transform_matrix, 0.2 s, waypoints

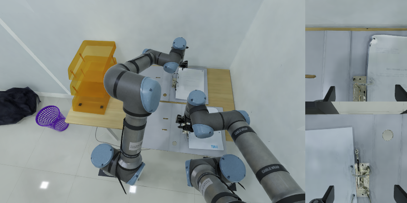R 231 -125 122, 0 0 -100, 4 100 0, 88. L 672 -43 119, 27 1 -96, 0 -100 -1, 88. Camera -136 -15 1004, 50 12 -86, 10 -99 -7
right matrix: -0.999 0.036 0.003 0.231 0.036 0.999 0.001 -0.125 -0.003 0.001 -1.000 0.122; gripper: 0.088
left matrix: 0.963 0.000 0.270 0.672 -0.004 -1.000 0.014 -0.043 0.270 -0.014 -0.963 0.119; gripper: 0.088

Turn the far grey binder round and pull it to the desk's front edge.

right matrix: -0.999 0.036 0.000 0.230 0.036 0.999 0.000 -0.125 0.000 0.000 -1.000 0.129
left matrix: 0.964 0.000 0.267 0.672 -0.004 -1.000 0.015 -0.043 0.267 -0.016 -0.964 0.126
